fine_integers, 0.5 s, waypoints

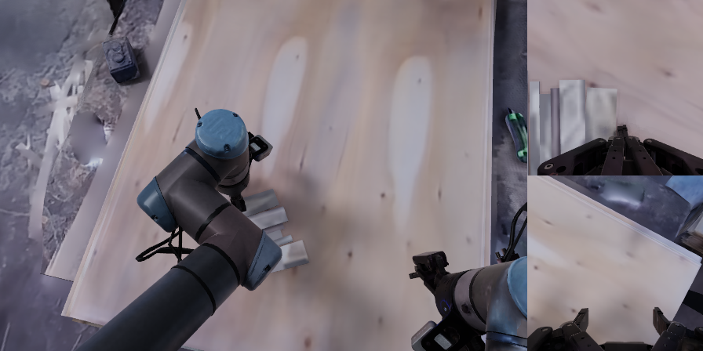R 470 -240 240, 0 1 -100, -88 -48 0, 87. L 624 141 104, 0 0 -100, 88 48 0, 0. Camera 395 24 907, 34 8 -94, 22 -98 0
47022,-23969,24038,-26936,16061,35,8740,62405,14110,10433,16039,27003,66,0

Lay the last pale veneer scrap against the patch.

47000,-23966,24018,-26924,16075,30,8723,61872,13745,11401,16013,26978,69,0
